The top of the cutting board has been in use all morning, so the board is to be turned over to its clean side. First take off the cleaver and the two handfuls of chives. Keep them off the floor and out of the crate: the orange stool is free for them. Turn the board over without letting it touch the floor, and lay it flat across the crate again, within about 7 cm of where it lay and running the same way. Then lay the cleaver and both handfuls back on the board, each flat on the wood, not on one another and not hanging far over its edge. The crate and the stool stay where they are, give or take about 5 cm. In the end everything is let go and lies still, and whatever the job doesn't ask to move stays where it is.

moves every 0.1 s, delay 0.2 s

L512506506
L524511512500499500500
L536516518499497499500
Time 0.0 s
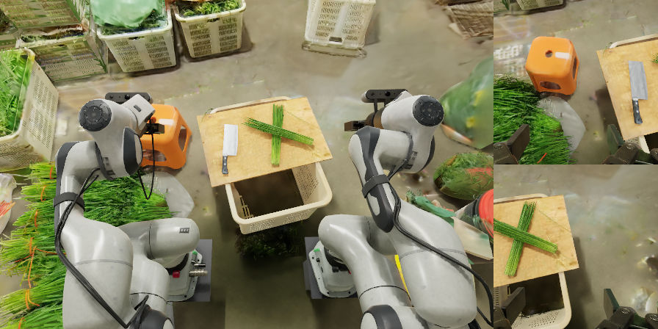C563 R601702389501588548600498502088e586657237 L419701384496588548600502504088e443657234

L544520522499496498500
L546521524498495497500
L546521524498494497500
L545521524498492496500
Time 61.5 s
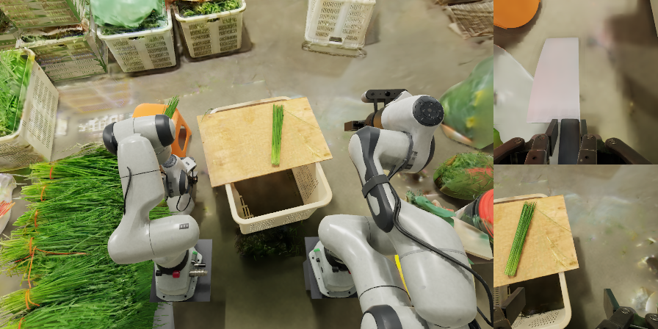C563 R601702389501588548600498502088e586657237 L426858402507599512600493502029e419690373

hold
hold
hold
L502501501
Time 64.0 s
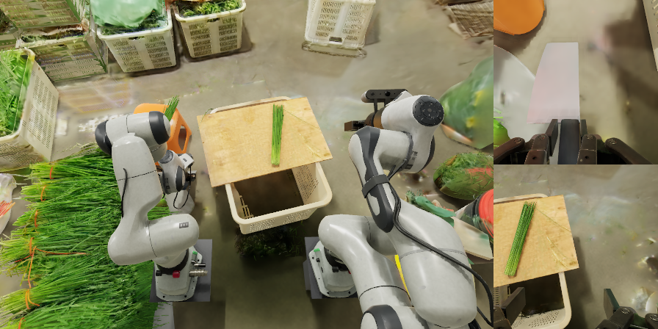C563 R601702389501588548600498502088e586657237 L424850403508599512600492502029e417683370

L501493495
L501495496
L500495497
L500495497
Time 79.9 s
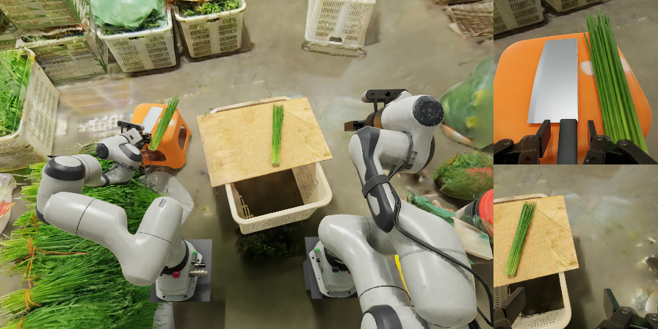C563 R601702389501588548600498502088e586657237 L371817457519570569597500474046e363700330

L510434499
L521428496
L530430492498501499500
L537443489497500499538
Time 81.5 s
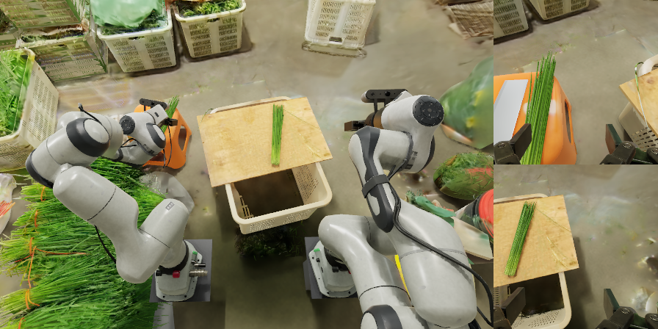C563 R601702389501588548600498502088e586657237 L412781455515577562598498479084e393657340

L546496499497499502500
L547497499497499502500
L547497500497499501500
L548497500497499501500
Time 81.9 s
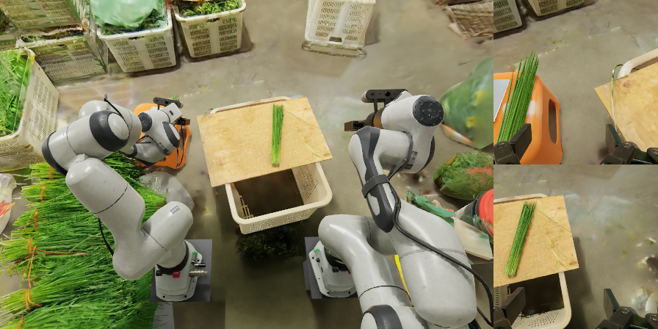C563 R601702389501588548600498502088e586657237 L426780454513579560598498481084e406652344

L548498499497499501500
L548499498497500501500
L549500498497500501500
L549501499496500501500
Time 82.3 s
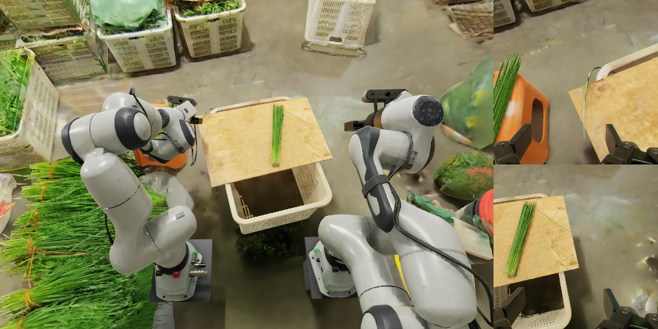C563 R601702389501588548600498502088e586657237 L440779454511580558599499483084e420649347

L549502499496500501500
L551503501496500500500
L553503503496501500500
L552505503495501500500
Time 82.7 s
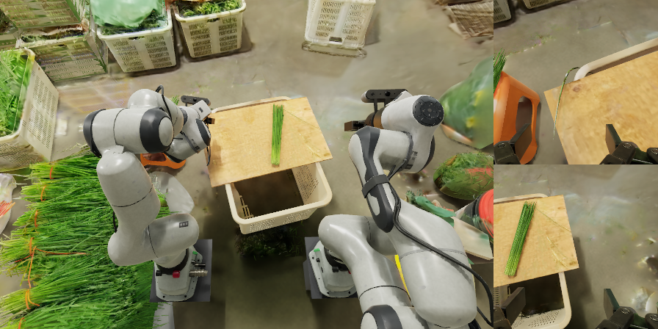C563 R601702389501588548600498502088e586657237 L454777452509582557599500486084e435646347

L552507503495501500500
L552508503495501500500
L553509502495501501500
L551510502494501501500
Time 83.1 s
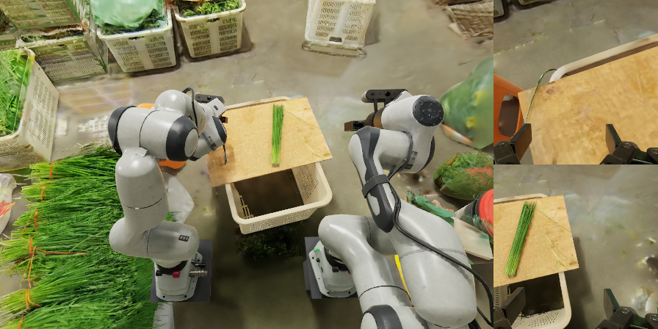C563 R601702389501588548600498502088e586657237 L469776452508584554599498488084e451645343

L550511502495502502500
L549512504495502503500
L547515505495502504500
L544518507495502506500
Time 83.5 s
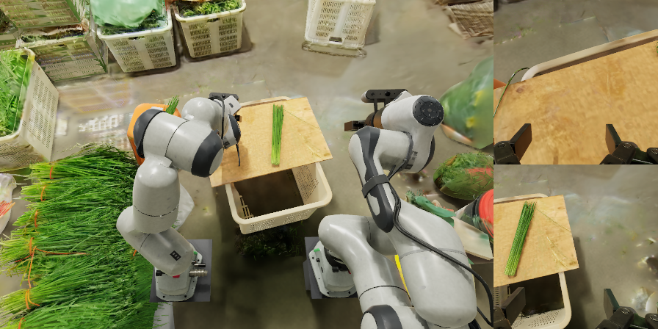C563 R601702389501588548600498502088e586657237 L485773450510586551599495489084e466645336

L544519509496502507500
L543519510497503508500
L543519510497503508500
L543519510497503509500
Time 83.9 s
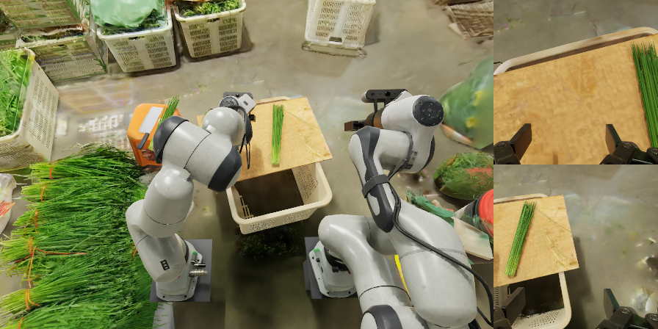C563 R601702389501588548600498502088e586657237 L500773448510588547599492492084e477648331

L542518510496503509500
L542518511497503509500
L542518511497503509500
L542520511498504509500
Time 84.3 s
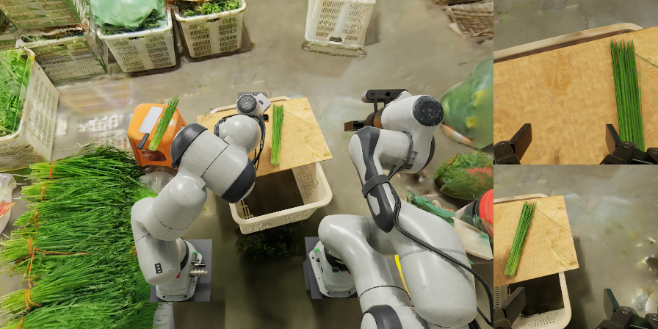C563 R601702389501588548600498502088e586657237 L515773447510590543600492494084e485652327

L541522510498504510500
L527522511499504510500
L523524511500504510500
L520525510500504510500
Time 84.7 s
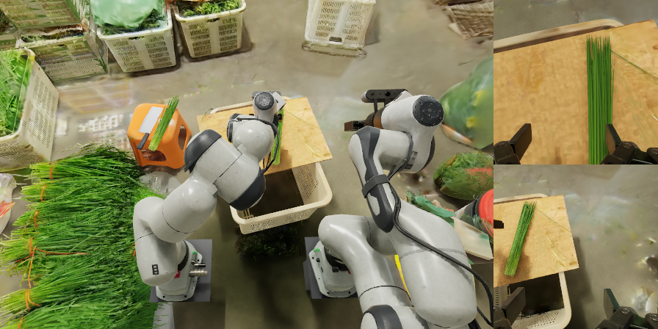C563 R601702389501588548600498502088e586657237 L529774447510591541600492495084e491656325

L519525509500504509500
L513524509500504509500
L510525508500504509500
L507527508500504509500
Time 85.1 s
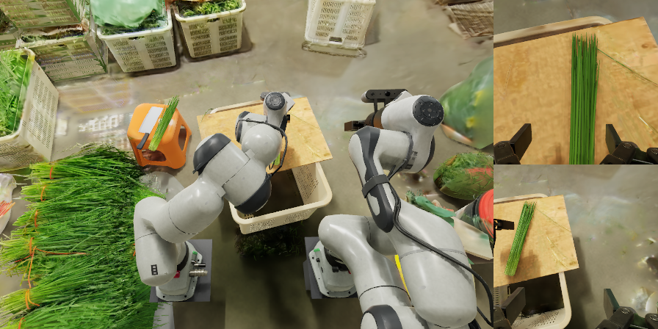C563 R601702389501588548600498502088e586657237 L536775447509591541600492495084e495660325

L506527507500504509500
L505528507500505509500
L505528506500505509500
L504528505500505509500
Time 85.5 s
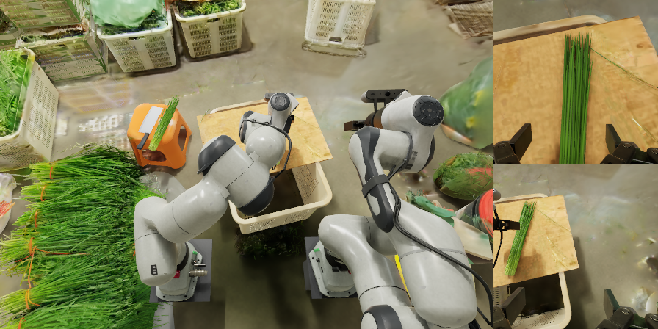C563 R601702389501588548600498502088e586657237 L539777448509591541600492496084e497663325

L504528505500505509500
L504528505500505508500
L502526504500505508500
L499525504500504508500
